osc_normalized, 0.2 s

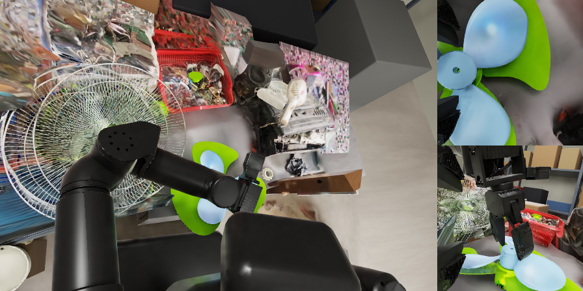R 112 -144 191, 91 37 -17, -7 -25 -97, 68. L 276 -151 86, 30 -14 -94, -42 -91 1, 68. Camera 146 196 923, 29 -36 -88, -11 -93 35

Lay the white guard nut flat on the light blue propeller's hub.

[0.000, 0.000, 0.000, 0.000, 0.000, 0.000, -0.66, 0.010, 0.003, 0.016, -0.008, 0.000, 0.001, -0.66]
